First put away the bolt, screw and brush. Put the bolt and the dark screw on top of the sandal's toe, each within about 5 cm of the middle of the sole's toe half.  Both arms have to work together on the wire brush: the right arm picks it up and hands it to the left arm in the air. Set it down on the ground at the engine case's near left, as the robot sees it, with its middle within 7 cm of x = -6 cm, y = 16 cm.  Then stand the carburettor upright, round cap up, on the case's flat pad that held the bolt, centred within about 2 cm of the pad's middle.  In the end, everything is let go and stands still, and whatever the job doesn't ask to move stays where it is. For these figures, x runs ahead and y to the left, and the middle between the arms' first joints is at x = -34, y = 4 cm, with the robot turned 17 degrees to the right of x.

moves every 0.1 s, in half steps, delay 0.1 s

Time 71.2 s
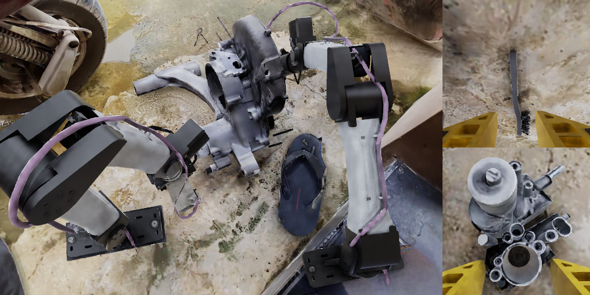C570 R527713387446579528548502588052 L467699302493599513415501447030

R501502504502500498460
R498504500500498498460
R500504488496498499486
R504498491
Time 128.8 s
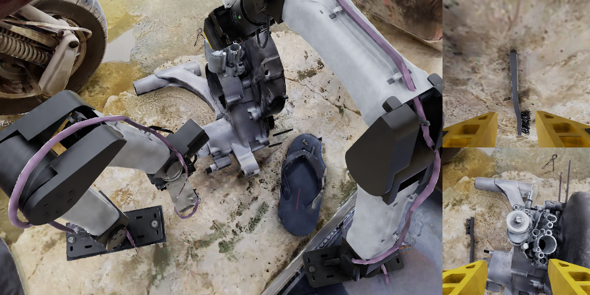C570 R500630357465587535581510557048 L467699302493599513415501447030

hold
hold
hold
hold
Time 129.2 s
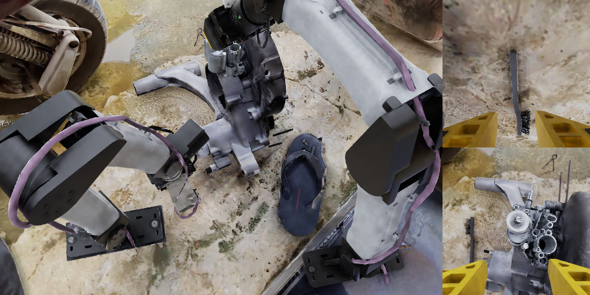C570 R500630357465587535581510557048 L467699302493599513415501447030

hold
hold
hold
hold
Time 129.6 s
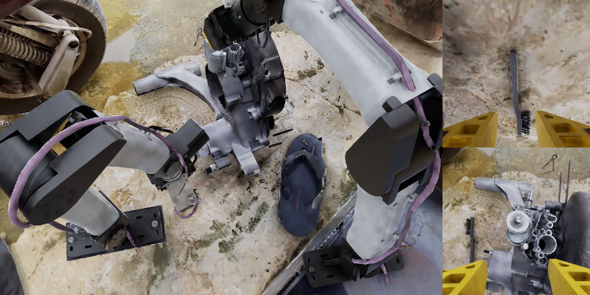C570 R500630357465587535581510557048 L467699302493599513415501447030

done
